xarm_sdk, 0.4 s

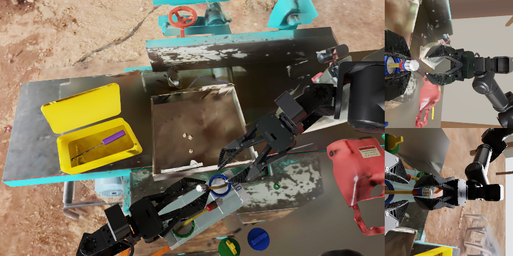R 329 -132 150, -3 88 -47, 100 4 0, 29. L 328 -81 128, 4 -100 -6, -100 -4 0, 19. Camera 173 34 757, 42 -23 -88, -48 -88 0
right.set_servo_cartesian([328.6, -132.0, 150.1, 180.0, -62.0, 92.3])
right.set_gripper_position(258)
left.set_servo_cartesian([327.6, -80.7, 128.2, -178.6, -86.8, -89.4])
left.set_gripper_position(168)

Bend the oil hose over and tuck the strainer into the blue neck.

right.set_servo_cartesian([327.9, -122.2, 141.0, 180.0, -62.0, 92.4])
right.set_gripper_position(265)
left.set_servo_cartesian([325.1, -56.1, 127.5, -181.3, -85.3, -86.7])
left.set_gripper_position(811)
